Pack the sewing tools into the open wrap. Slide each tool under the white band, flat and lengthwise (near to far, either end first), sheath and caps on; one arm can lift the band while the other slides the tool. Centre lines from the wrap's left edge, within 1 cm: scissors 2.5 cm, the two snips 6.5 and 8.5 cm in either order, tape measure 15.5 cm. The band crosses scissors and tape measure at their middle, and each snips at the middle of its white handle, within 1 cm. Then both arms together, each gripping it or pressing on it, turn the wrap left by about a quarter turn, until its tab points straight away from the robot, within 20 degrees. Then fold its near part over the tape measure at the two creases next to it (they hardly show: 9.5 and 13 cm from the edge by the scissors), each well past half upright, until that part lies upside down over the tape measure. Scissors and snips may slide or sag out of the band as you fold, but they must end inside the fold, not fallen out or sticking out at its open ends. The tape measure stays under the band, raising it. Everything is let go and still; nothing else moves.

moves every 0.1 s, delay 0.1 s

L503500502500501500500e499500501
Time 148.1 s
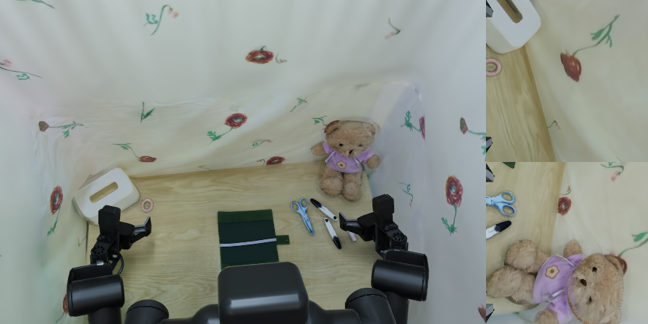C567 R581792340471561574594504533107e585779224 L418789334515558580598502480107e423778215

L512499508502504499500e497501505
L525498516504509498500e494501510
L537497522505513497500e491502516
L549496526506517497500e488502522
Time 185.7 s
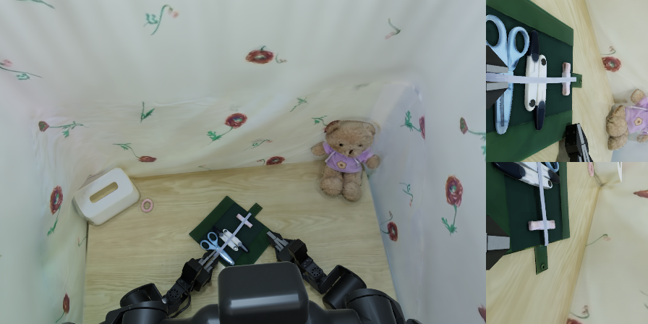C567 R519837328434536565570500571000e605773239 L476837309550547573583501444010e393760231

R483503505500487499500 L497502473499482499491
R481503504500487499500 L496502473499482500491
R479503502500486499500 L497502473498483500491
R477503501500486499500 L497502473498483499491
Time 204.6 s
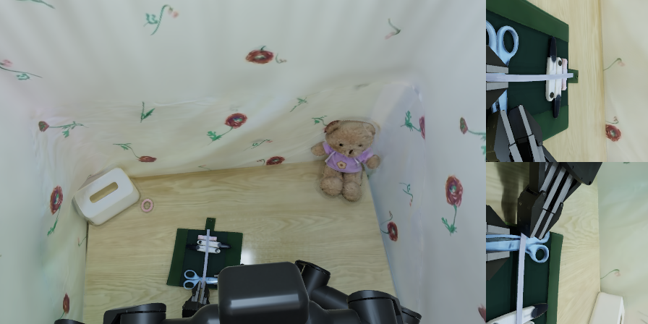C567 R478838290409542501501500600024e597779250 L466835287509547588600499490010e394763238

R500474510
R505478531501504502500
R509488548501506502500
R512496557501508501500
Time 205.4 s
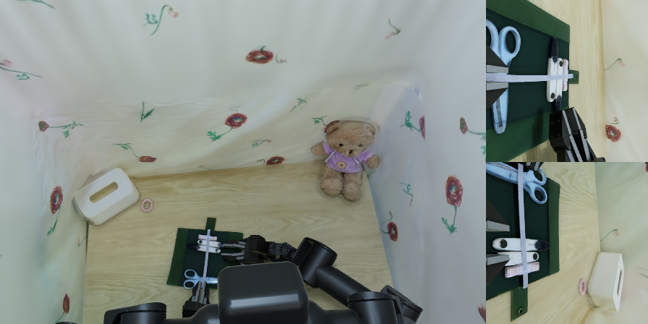C567 R484832316410541512514501599025e596779256 L466835287509547588600499490010e395763237

R500495509
R499496502
R498496502
R498496502
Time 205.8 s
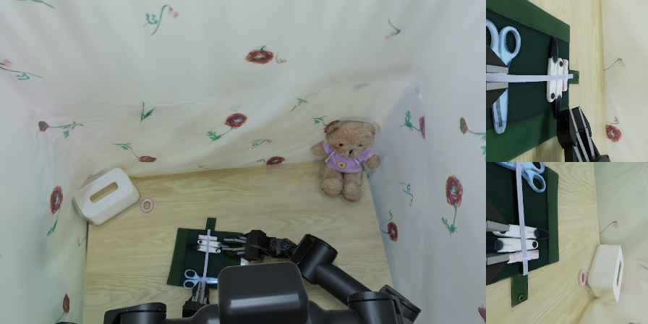C567 R484832317410541513515501599025e594780256 L466835287509547588600499490010e395763237

R498495502
R499496502
R499497501
R499498501
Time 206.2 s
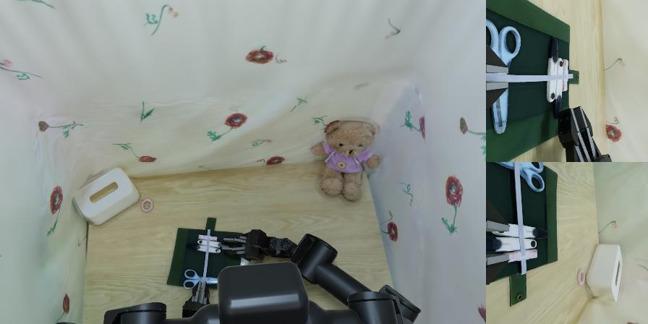C567 R484832318410541513515500599025e594780256 L466835287509547588600499490010e395763236

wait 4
R498507501501501500507
R497514502501502500507
R497516501499501499505
R498513501
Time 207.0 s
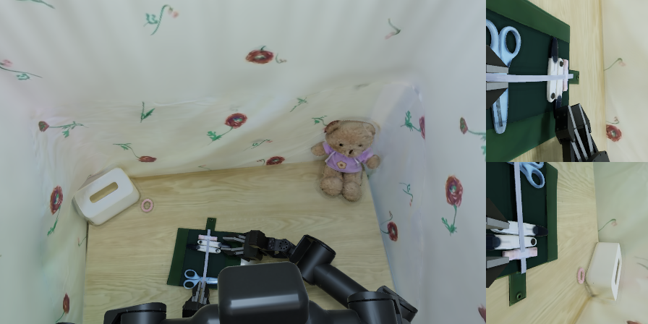C567 R483835318410540515516500599030e592781256 L466835287509547588600499490010e394763236

R499507501500500499470
R500505500500500499470
R500502499500500500481
R500502499500500500484
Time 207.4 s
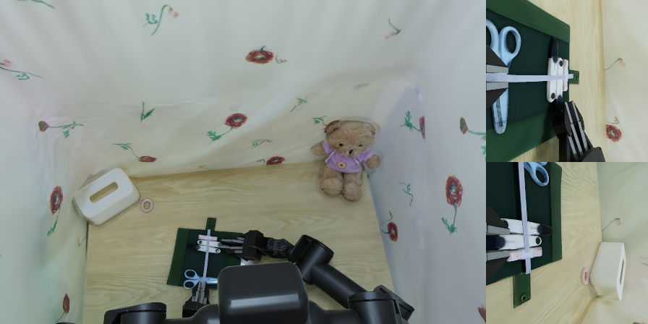C567 R482836319410540515516500599017e591781257 L466835287509547588600499490010e394763236

R501502499500501500484
R501503499500501499485
R500502499
hold
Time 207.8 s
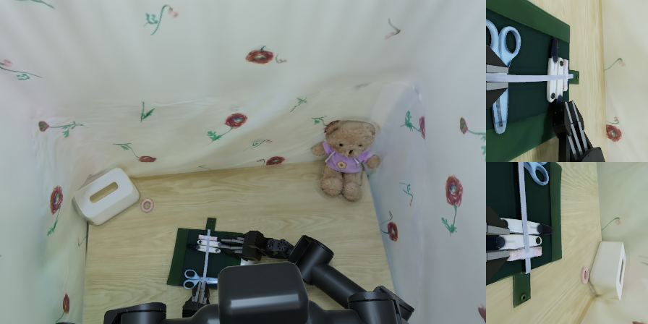C567 R482836319410540515517500599017e591781257 L466835287509547588600499490010e394763236

hold
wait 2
R500501493500499500490 L500498500
R499501487500498500490 L500497500
R498501482499497500490 L500497500
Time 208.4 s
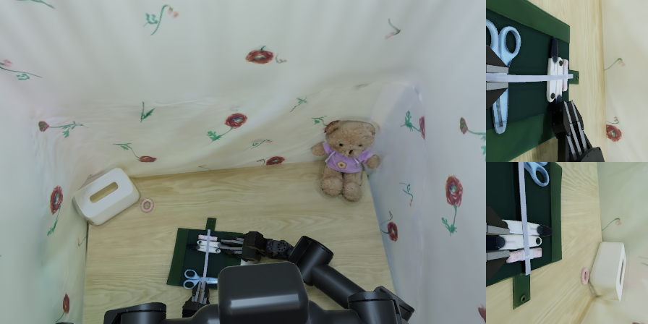C567 R482836318410540515516499599017e591781256 L466835287509547588600499490010e394763236

R498501480499497500490
R498501479500497500490
R497501479500497500490
R497501481500497500490
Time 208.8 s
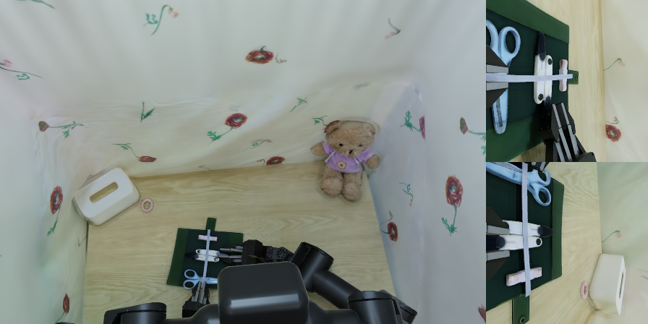C567 R481836309409540511512499599017e593781253 L466835287509547588600499490010e394763236

R498501482500497500490
R500501489
R501501495
hold
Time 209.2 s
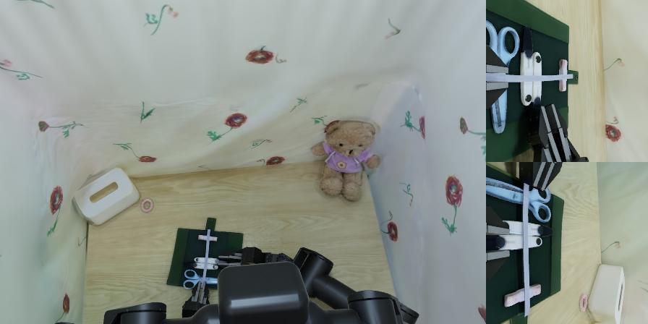C567 R480836305409540509510499600017e594780252 L466835287509547588600499490010e394763236

hold
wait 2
R500500500499500500514 L500502500
R500500500499500500509 L500503500
R499489505500500500507 L500503500
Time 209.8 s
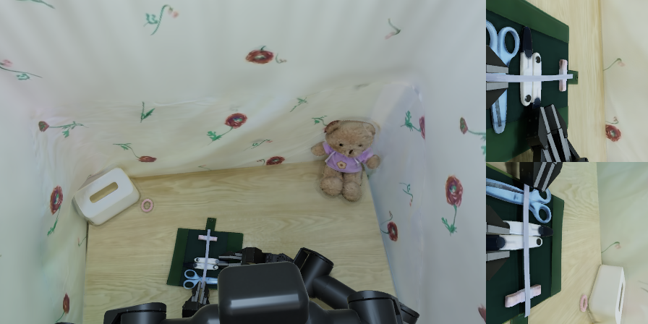C567 R481837305409540509509500600021e594780252 L466835287509547588600499490010e394763236

R496476512 L501501500
R491479533
R487489550
R488495550
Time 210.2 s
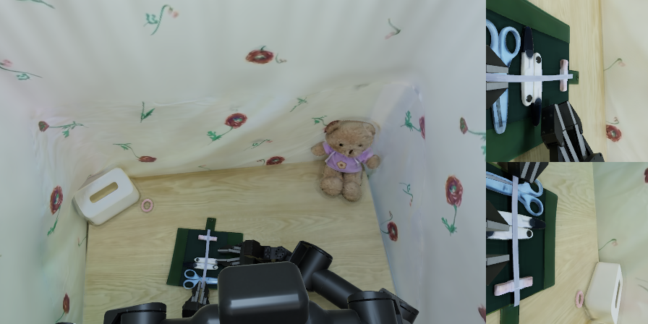C567 R478832314409541508509501600025e592781257 L466835287509547588600499490010e394763236

R491495540
R495496522
R497495510
R498497502
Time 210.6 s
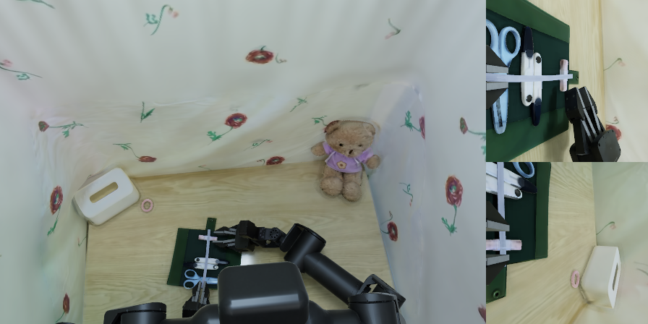C567 R476832323409541509509500600025e587782263 L466835287509547588600499490010e394763236

R498496502
R498496502
R498496502
R498497502
R499498501
hold
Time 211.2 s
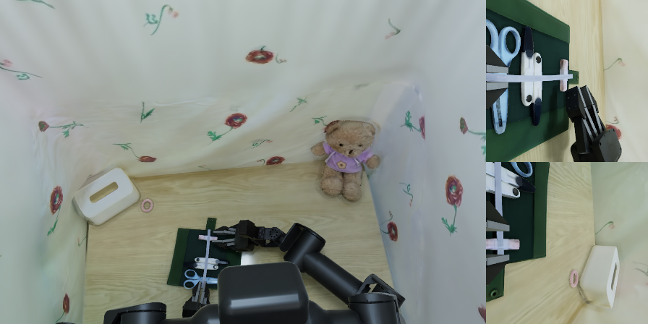C567 R475831324409540509509500600025e586782264 L466835287509547588600499490010e394763236

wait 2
R498507502
R497514503
R496515502
R496512501
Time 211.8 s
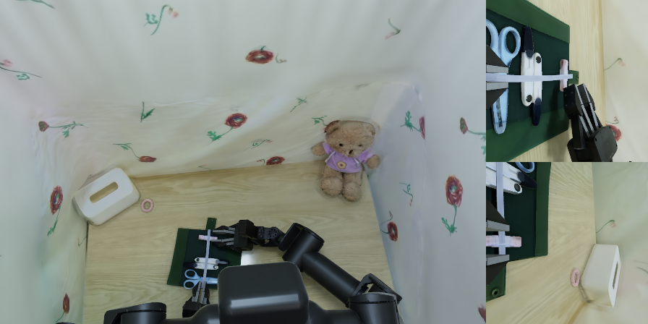C567 R474835325409540509510500600025e584782264 L466835287509547588600499490010e394763236

R497506500500500499475
R499503499500500499475
R500501500500500500485
R500500500500500500490
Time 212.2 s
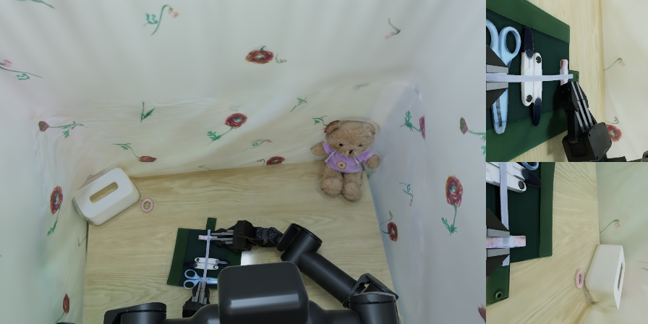C567 R474836325409540509509500600012e583783265 L466835287509547588600499490010e394763236

R500501500500500500490
R500501500500500500490
hold
R501500497 L500499500
R502500494 L500497500
R501500494 L499498500
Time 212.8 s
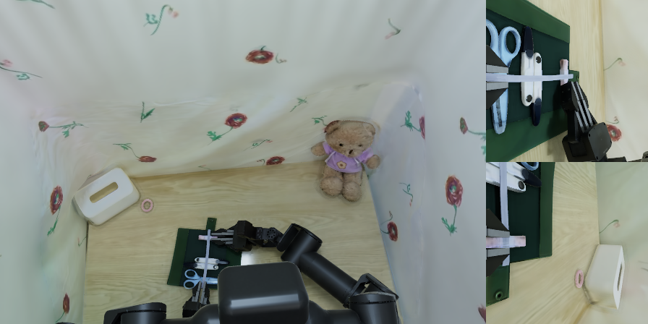C567 R474836324409540509509500600012e583783265 L467835287509547588600499490010e394763236

R501500497 L499499501
hold
hold
hold
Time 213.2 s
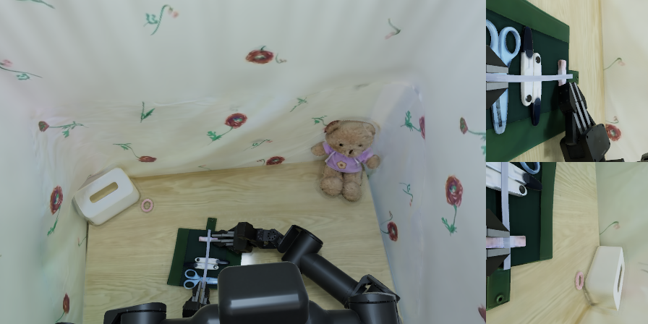C567 R474836323409540509509500600012e584783264 L467835287509547588600499490010e394763236

hold
R500500499500501500514 L499501500
R500500500500501500509 L500502500
R508498499500500500507 L500502500500500501514
R516495499 L500501500500500500506
R525495500500503500494 L500503499
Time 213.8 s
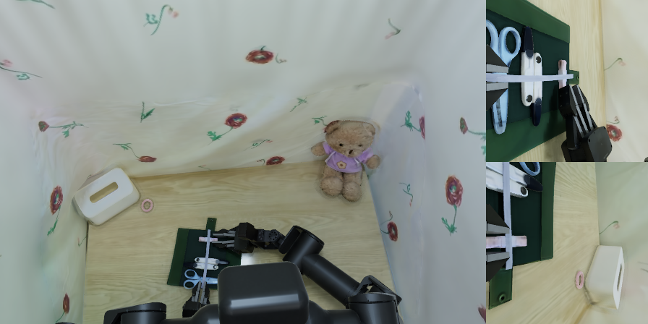C567 R477835323409540509510500600020e586782262 L466835287509547588600500490017e395763236

R528496501500506501494 L500506497
R531500503500509502490 L500506497
R531501504500510502493 L500506498
R526505503500508501489 L501504499
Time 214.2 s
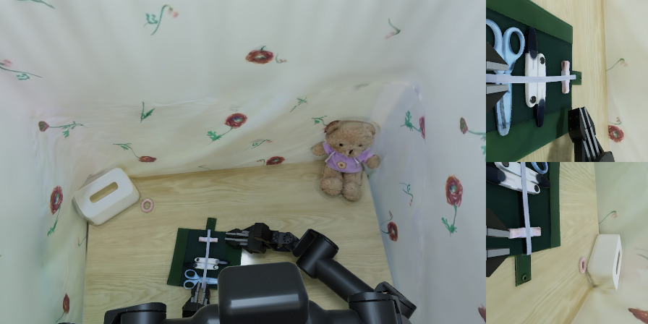C567 R489835325410538519521500598008e593780258 L466837287509547588600500490015e395764236

R519506502500506501493 L501503499
R510509501500504501500 L501501499500500500485
R505511500 L500501499499500500485
R499507500 L503501497499498500491
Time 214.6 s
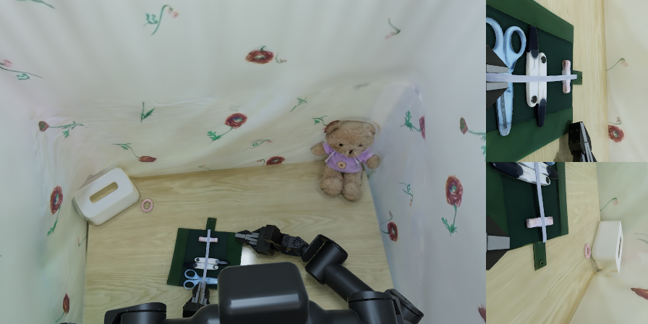C567 R494837326410537524526500597000e595780255 L466838287509547588600499490010e396765235

R497503501 L505501494500495501491e508507488
R495502501 L509501491500491501491e515513483
R493502502 L510501488499488500491
R494501501 L509501490499490499491
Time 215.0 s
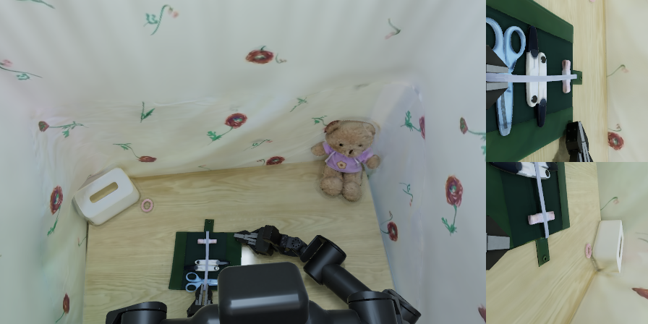C567 R492838326410537524526500597000e594780255 L469837284498547588600500502010e400768232

R495501500 L507501492500493500491
R497501500 L504501496500496500514e508503484
R499502500 L502500498499499500505e503499483
L499496498
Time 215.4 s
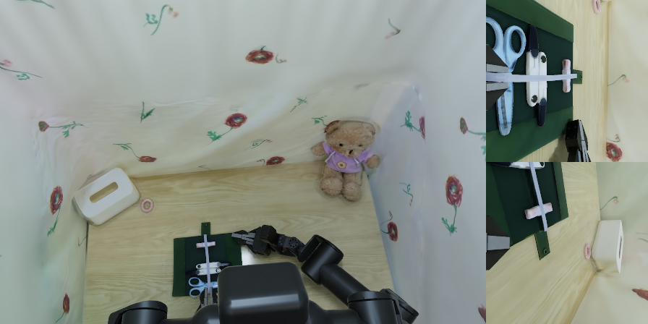C567 R491838326410537524526500597000e593781255 L471838283493547588600500508014e404771228

L498492498
L499494499
Le500498495
Le501499495
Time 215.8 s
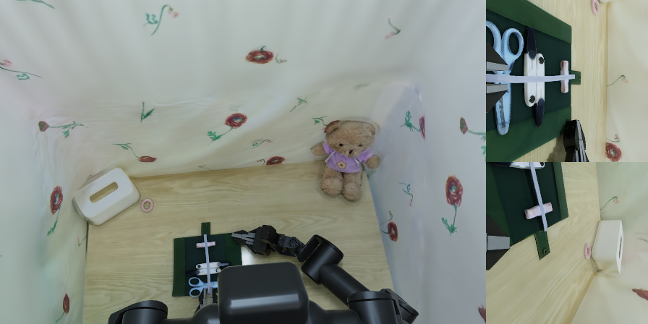C567 R491838326410537524526500597000e593781255 L471836282493548588600500508015e404769226

hold
hold
hold
R500501500500500500509 L501500501
L501500502
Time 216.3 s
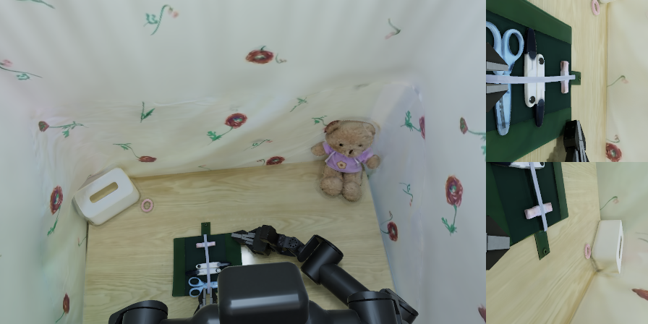C567 R491838326410537524526500597000e593781255 L471836282493548588600500508015e404769225

L500500502501501500495
L500500501501501500495
L499500501500500500495e500499496
L499500501500500500495
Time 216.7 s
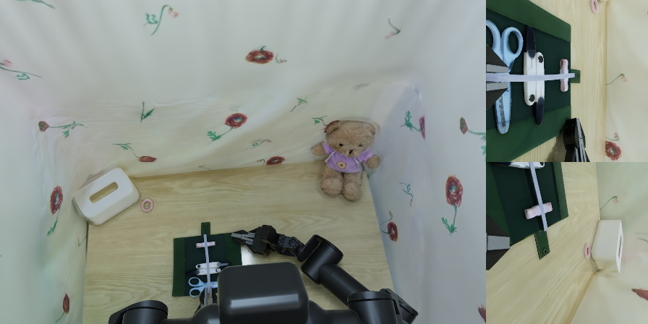C567 R491838326410537525526500597000e593781255 L471836282494547588600500507010e404769225

L499500501500500500495
L499500500500500500495
L499493503490500500509
L499486505480500499500
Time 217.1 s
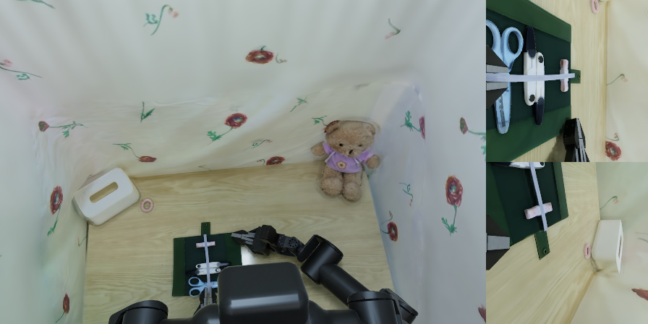C567 R491838326410536525526500597000e592781255 L471836283493553585600500508010e401767226

L500479509476500498500
L501478511475500498500
L501479512479500498500e487488514
L501481513484501499500e492493511
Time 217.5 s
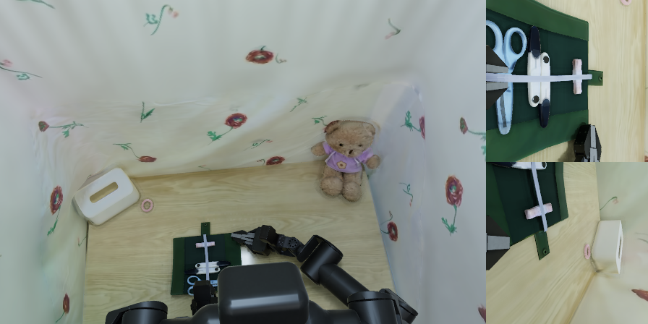C567 R490838326410536524526500597000e592781255 L470829285495579561600500508010e394762232

L501485512488500499500
L501487512490500499500
L501492508494500499500
L500495506
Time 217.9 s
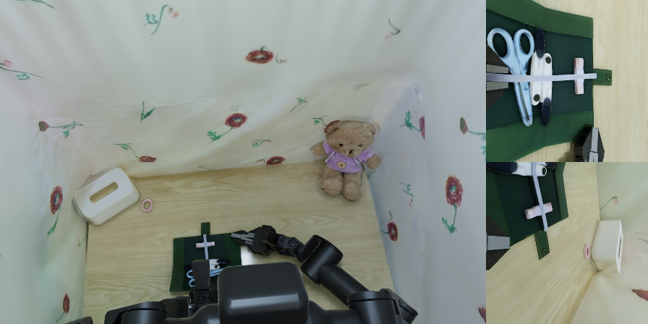C567 R491838326410536525526500597000e592781255 L470825288496588547600500508010e392761236

L500498501
hold
hold
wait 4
L500497502496500500500
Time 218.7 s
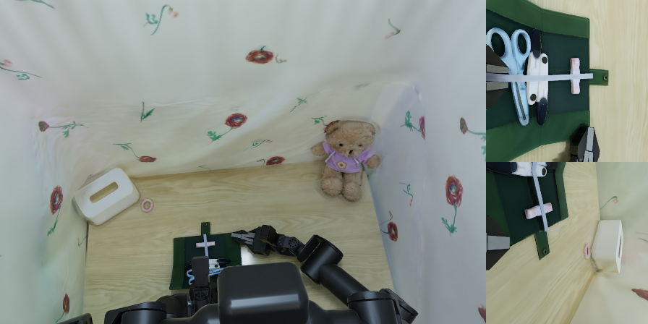C567 R491838326410536525526500597000e592781255 L470825289496588548600500508010e392760237

L500494505492500500500
L500493507496500500500
L500496506
hold
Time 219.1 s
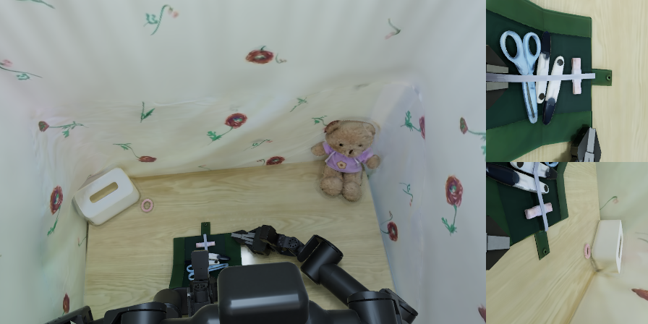C567 R491838326410536525526500597000e592781255 L470823290497591541600500507010e392760240

hold
L500499503497500499500
L500498505494500499500
L499491515494500500500
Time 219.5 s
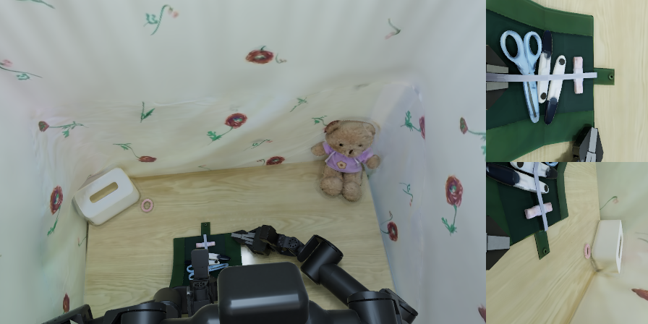C567 R491838326410536525526500597000e592781255 L471823289498593538600499507010e392760241

L499485522494500500500
L499483532493499500500
L498484537492499500500
L499489528497499500500
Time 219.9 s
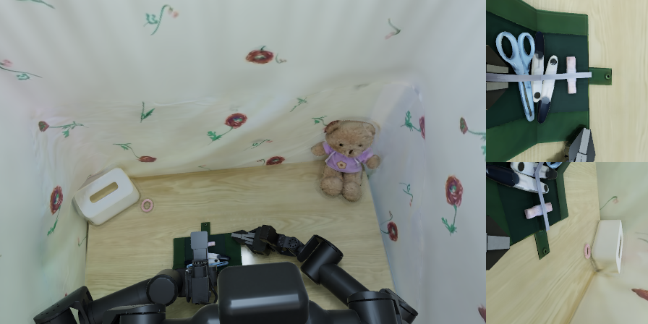C567 R491838326410536525526500597000e592781255 L470819296499597525600500507010e392761249

L499495514
hold
hold
hold
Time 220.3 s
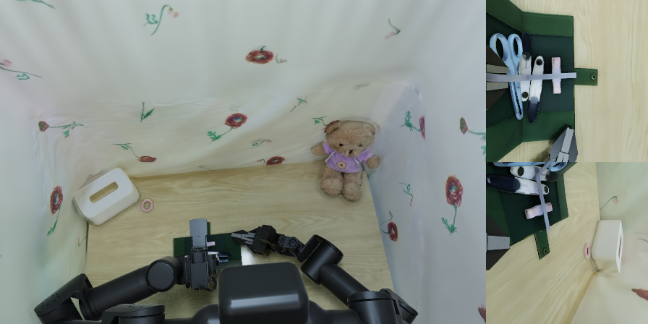C567 R491838326410536525526500597000e592781255 L470817301498597524600500507010e393760255

hold
L500499513496500500500
L499497525492500500500
L498497536492500500500
L499499536491500500500
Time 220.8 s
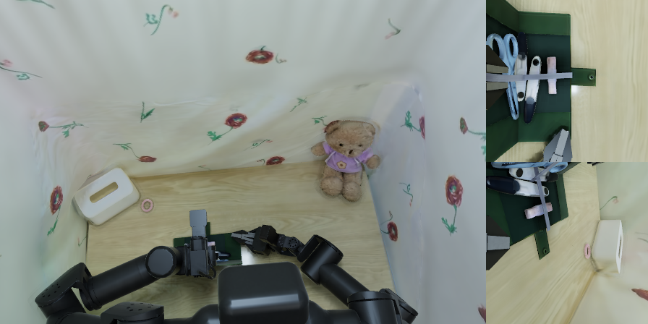C567 R491838326410536525526500597000e592781255 L469817307499599516600500508010e393758261

L499500523495500500500
L500499510
hold
hold
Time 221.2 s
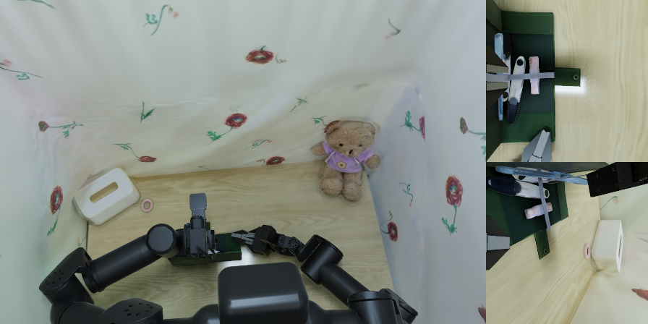C567 R491838327410536525526500597000e592781255 L469817314499600510600500508010e395757269

hold
hold
L500501507497500500500
L500502515495500500500
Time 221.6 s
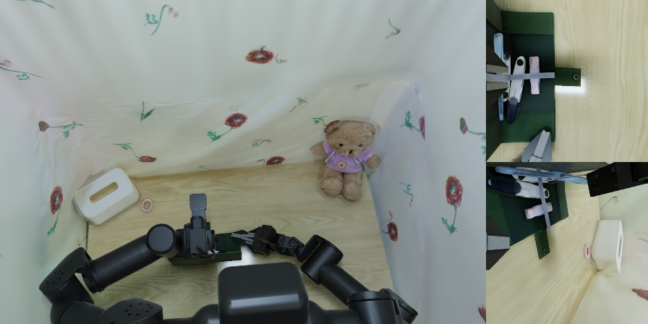C567 R491838327410536525526500597000e592781255 L469817314499600509600500507010e395757270

L499502520495500499500
L499502518495500499500e503486523
L499503517495500500500e503484524
L499503517496500501500
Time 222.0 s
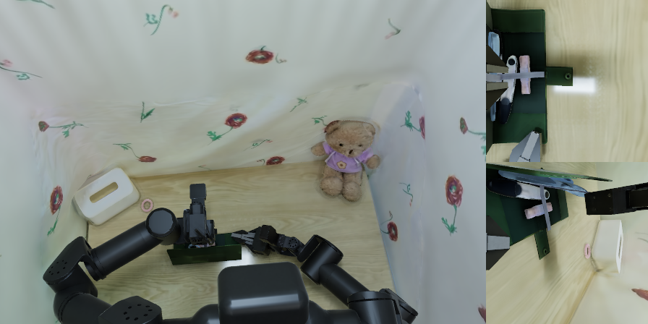C567 R491838327410537525526500597000e592781255 L468818320501600501600499507010e397755276

L500505516496500500500
L500506514495499500500e507489518
L500507513495499500500e506486520
L499507513496500500500
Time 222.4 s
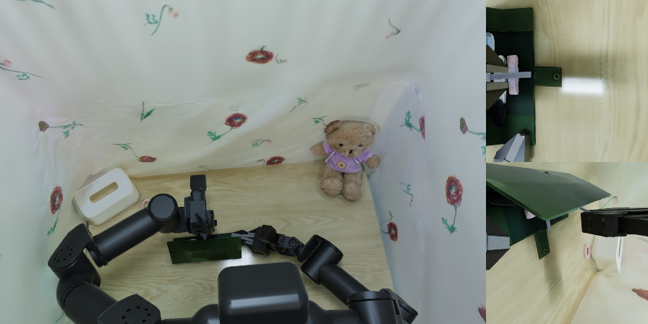C567 R491838327410537525526500597000e592781255 L468820326501600494600500508010e399751283

L500504508
L500501503
hold
hold
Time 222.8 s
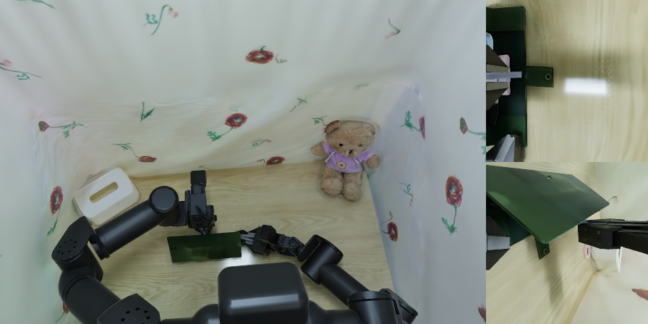C567 R491838327410537525526500597000e592781255 L467822328501600491600500508010e401750287

hold
L500504504497500500500
L500507508495500500500
L500510511495500500500
L500511511495500500500e512489518
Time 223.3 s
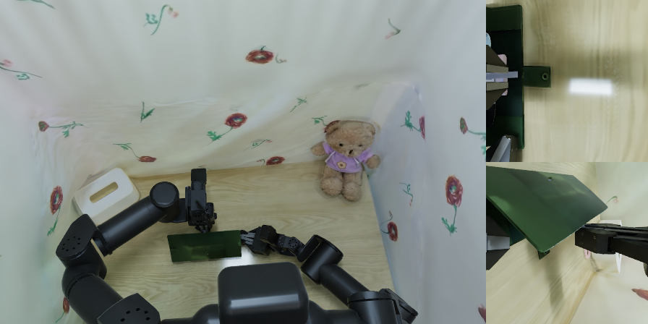C567 R491838327410537525526500597000e592781255 L467824331501599486600500507010e404749290

L500511510495500500500e511486519
L499509510496500500500
L500510508496500500500
L500511507496500500500
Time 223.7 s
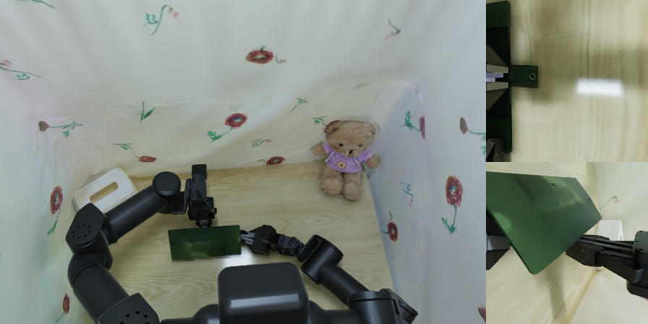C567 R491838327410537525526500597000e592781255 L467828334502598479600500507010e408746296

L500507504e508495509
L500502501e502494505
hold
hold
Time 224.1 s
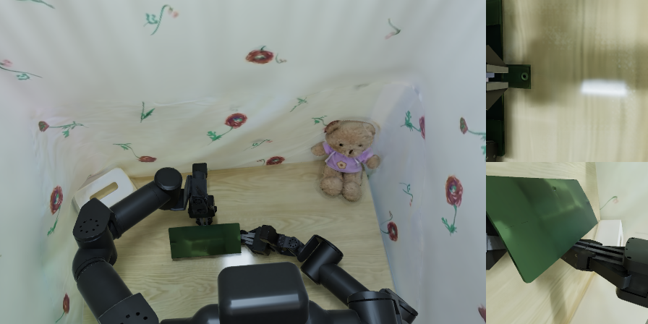C567 R491838327410537525526500597000e593781255 L467830335502597477600500507010e411746298

hold
L501505502498500500500
L500510504496500500500
L500510504497500500500
L500507504498499500500
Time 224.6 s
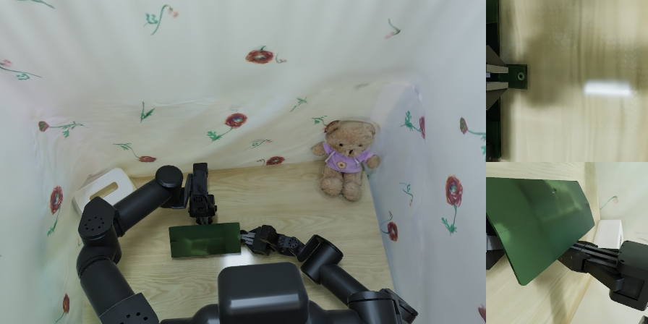C567 R491838327410537525526500596000e593781255 L467832336502597474600500507010e413746299

L500507503498499500500
L499509503497500500500e511497508
L499506502e507496506
L498502502
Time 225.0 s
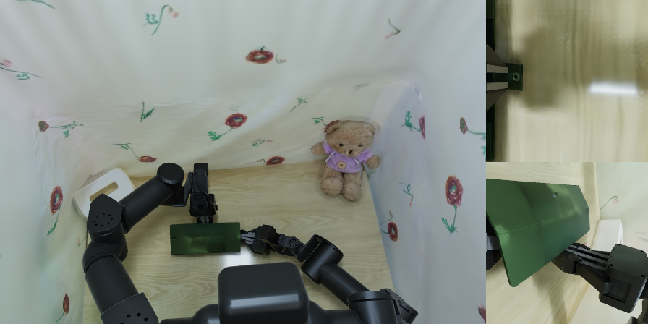C567 R491838327410537525526499596000e593781255 L467835337503595470600499507010e417747302

L499501501
hold
hold
L499501501
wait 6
R503497499500500500490 L499500501501500500514
R505495498 L499500501501500500514
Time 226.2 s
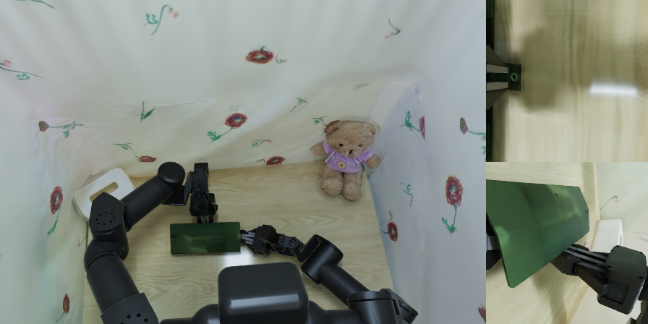C567 R491838327410537525526500596000e593780255 L467836337502596471600500507012e418746302

R512494496 L500493505501500500510
R517493496 L502487510
R521492495501499501514 L502475510509500499500
R521490493501498502508 L501467505516500500500
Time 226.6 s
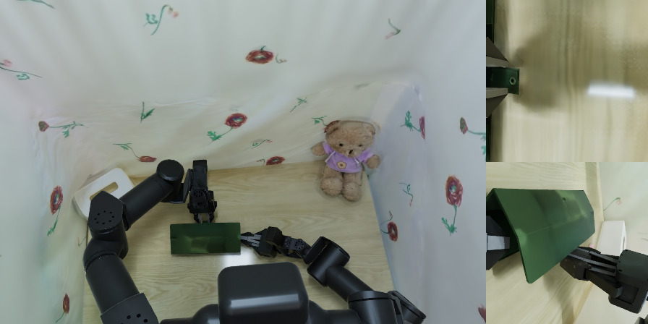C567 R498838324411539524526500597002e598778253 L466832340501597476600501508023e414744300

R521486493502495504519 L501470483516501500500
R521486492502493505513 L504479465513502499500e460488474
R521488494502494505522 L504495453508502499500e468494475
R519489494502495504515 L504504451505502499500
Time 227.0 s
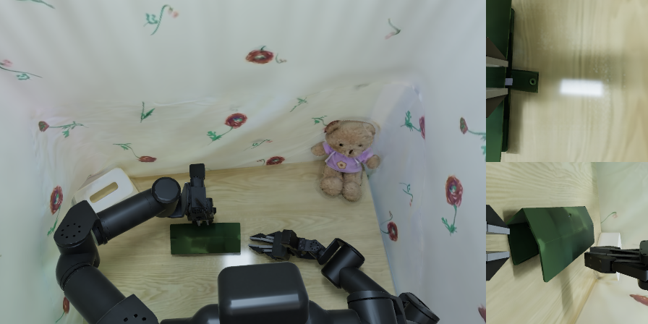C567 R508835320408534516518501598024e604775252 L466823331500600496600501508023e401741292

R515490496502496504516 L505512461503501499500
R511490497502496504510 L504516470502501499500
R505492500502498502506 L502516486
R500493503 L501515495
